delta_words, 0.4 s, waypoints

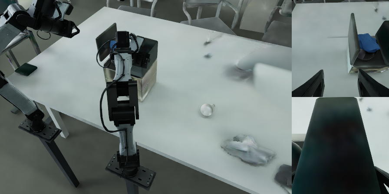R -32 633 845, 35 58 73, 90 0 -44, 97. L -322 481 845, 36 58 73, 90 0 -44, 49. Camera 906, 0 74 68, 100 0 0

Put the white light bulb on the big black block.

R left 9 up 29 near 26 tipnear 1 open 1 L right 0 tipaway 0 open 1
